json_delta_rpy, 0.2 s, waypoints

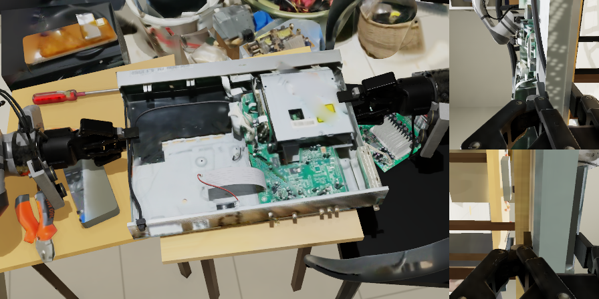R 604 -152 25, -14 99 -1, 1 1 100, 51. L 546 245 14, 15 -99 -1, 0 1 -100, 28. Camera -6 29 884, 51 4 -86, 1 -100 -4

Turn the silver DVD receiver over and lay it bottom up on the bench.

{"right": {"position": {"x": -0.9, "y": -0.8, "z": 36.2}, "rotation": {"roll": -0.4, "pitch": 4.2, "yaw": 0.5}, "grip": 0.11}, "left": {"position": {"x": -0.6, "y": -0.1, "z": 37.7}, "rotation": {"roll": -1.0, "pitch": 4.6, "yaw": 0.4}, "grip": 0.00}}
